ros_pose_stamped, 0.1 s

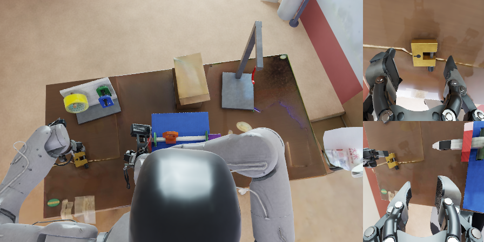R 313 183 209, 41 42 -81, 13 -91 -40, 39. L 329 461 61, 6 4 -100, 45 -89 -1, 71. Camera 74 -3 1224, 35 2 -93, 10 -99 1
right_pose: {position: {x: 0.3126, y: 0.1827, z: 0.2087}, orientation: {x: -0.951, y: -0.021, z: -0.220, w: 0.215}}
right_gripper: {position: 0.0388}
left_pose: {position: {x: 0.3286, y: 0.4610, z: 0.0611}, orientation: {x: -0.972, y: -0.231, z: -0.035, w: 0.012}}
left_gripper: {position: 0.0707}

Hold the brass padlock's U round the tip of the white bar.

right_pose: {position: {x: 0.3124, y: 0.1825, z: 0.2088}, orientation: {x: -0.951, y: -0.020, z: -0.220, w: 0.216}}
right_gripper: {position: 0.0400}
left_pose: {position: {x: 0.3308, y: 0.4591, z: 0.0394}, orientation: {x: -0.973, y: -0.232, z: -0.007, w: 0.004}}
left_gripper: {position: 0.0719}
